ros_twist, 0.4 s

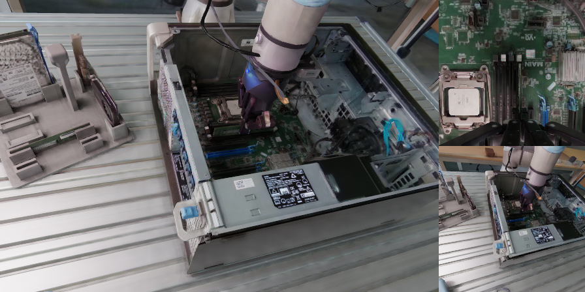R 412 -33 59, 0 0 -100, 100 0 0, 2. Camera 737 -264 497, -52 30 -80, 27 95 18

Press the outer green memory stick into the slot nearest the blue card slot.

twist: {linear: {x: 0.000, y: 0.000, z: -0.006}, angular: {x: 0.00, y: 0.00, z: 0.00}}
gripper: {position: 0.000}
